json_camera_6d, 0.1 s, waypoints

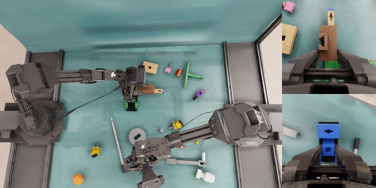R 17 290 912, 10 50 86, -95 31 -7, 28. L 2 -26 1052, 62 26 74, -5 95 -29, 38. Camera 1039, -1 -28 -96
{"right": {"position": [0.017, 0.290, 0.912], "rotation": [0.298, 0.808, -0.509, -0.949, 0.306, -0.070], "gripper": 0.028}, "left": {"position": [0.002, -0.026, 1.052], "rotation": [0.785, -0.141, -0.603, -0.053, 0.955, -0.293], "gripper": 0.038}}

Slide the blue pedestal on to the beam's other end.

{"right": {"position": [0.022, 0.268, 0.912], "rotation": [0.142, 0.858, -0.494, -0.985, 0.171, 0.014], "gripper": 0.006}, "left": {"position": [0.002, -0.025, 1.051], "rotation": [0.784, -0.135, -0.606, -0.061, 0.954, -0.292], "gripper": 0.016}}
